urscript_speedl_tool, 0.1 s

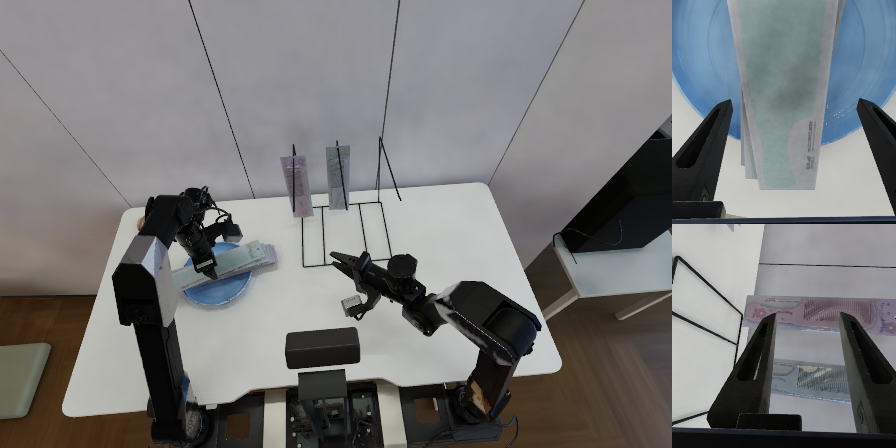R -11 743 397, -85 13 52, -11 -99 8, 40. L -341 813 429, 0 100 4, 43 3 -90, 82. Camera 903, -1 83 56, 100 2 0

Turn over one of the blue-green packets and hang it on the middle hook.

speedl(in_tool([0.167, 0.054, 0.070, -0.28, 0.50, -1.12]), a=5) # right
rq_move(150) # right
speedl(in_tool([0.011, -0.021, 0.041, -0.01, 0.04, 0.04]), a=5) # left
rq_move(39) # left
